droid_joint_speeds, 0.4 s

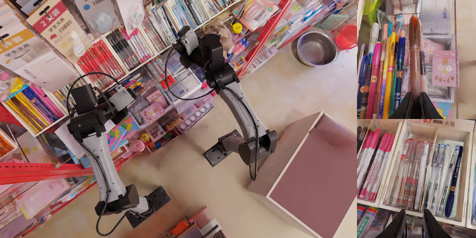R joints -11 76 74 -18 -20 -13, 424 -252 97, 93 17 -33, 21 -97 9, 17. L joints -17 106 120 -78 31 64, 367 25 53, 22 -61 -76, -97 -9 -22, 9. Camera 62 7 802, 18 -13 -98, -59 -81 0

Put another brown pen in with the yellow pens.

[0.00, 0.00, 0.00, 0.00, 0.00, 0.00, 0.82, 0.00, 0.00, 0.00, 0.00, 0.00, 0.00, 1.00]
